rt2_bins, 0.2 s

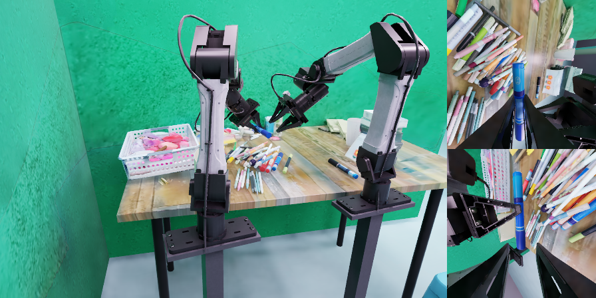R 299 -82 167, 16 76 -63, -3 -64 -77, 42. L 355 -37 147, 13 -66 -74, 1 -75 66, 16. Camera -524 371 421, 89 -29 -35, -31 -95 -1

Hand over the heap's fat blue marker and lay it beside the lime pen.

0 130 135 123 127 127 128 144 128 128 128 128 128 128 255
